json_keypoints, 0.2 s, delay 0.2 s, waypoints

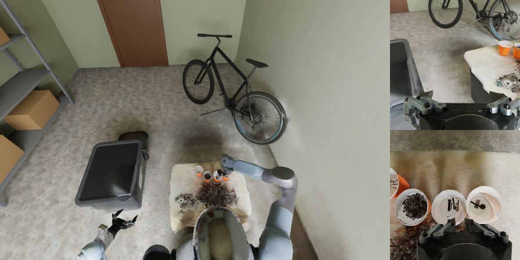R 575 -169 108, 19 2 -98, -1 -100 -2, 18. L 302 456 238, 77 -30 -56, -37 -93 0, 103. Camera -48 61 1356, 67 -3 -74, -5 -100 -1
{"right": {"points": [552.2, -171.2, 226.3, 574.9, -150.2, 108.8, 574.6, -187.8, 108.1]}, "left": {"points": [208.9, 492.6, 305.0, 279.0, 398.8, 238.0, 324.2, 513.6, 238.1]}}

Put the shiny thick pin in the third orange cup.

{"right": {"points": [509.5, -217.6, 178.7, 530.5, -193.8, 61.3, 535.4, -233.0, 60.9]}}
